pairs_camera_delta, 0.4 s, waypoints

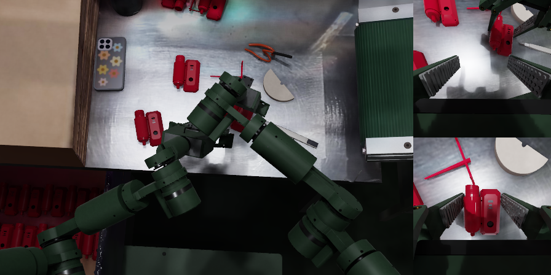R 94 -88 1242, 13 4 99, 91 39 -13, 69. L 6 -19 1182, 26 -16 95, 95 20 -23, 85. Camera 1157, 0 -33 -95

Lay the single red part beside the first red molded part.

R: rotation rx=+0.0 ry=+0.0 rz=-0.1 grip=-6 | L: position x=+62 y=-20 z=+12 rotation rx=+13.4 ry=-1.8 rz=+9.2
